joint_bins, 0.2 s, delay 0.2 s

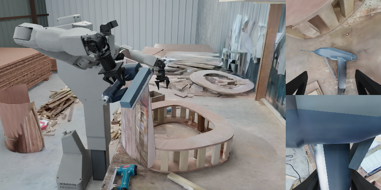R joints -46 -127 50 94 -47 8 77, 334 -692 543, 36 28 -89, 90 -34 26, 41. L joints 37 74 -52 -110 16 9 59, 495 274 209, 12 -55 -83, -97 13 -22, 70. Camera 560 -1745 881, -11 93 -34, 99 12 0

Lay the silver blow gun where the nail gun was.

129 131 131 126 130 131 126 0 128 126 126 130 123 130 129 197
